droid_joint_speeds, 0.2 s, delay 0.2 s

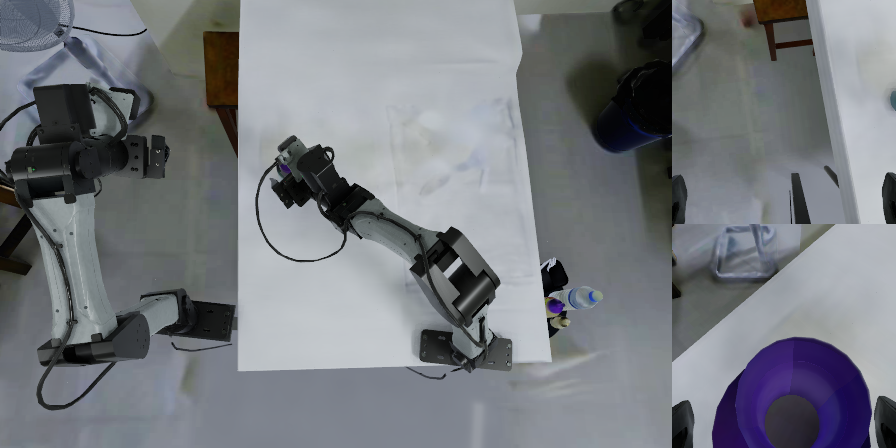R joints 51 117 74 5 -1 0, 345 118 96, 49 62 -61, 78 -62 -1, 91. L joints 13 76 98 -84 6 12, 271 357 318, 47 0 -88, 0 -100 0, 98. Camera 2 0 1081, 23 0 -97, 11 -99 2

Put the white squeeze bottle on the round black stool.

[0.00, 0.00, 0.00, 0.00, 0.00, 0.00, 0.06, 0.00, 0.00, 0.00, 0.00, 0.00, 0.00, 0.00]
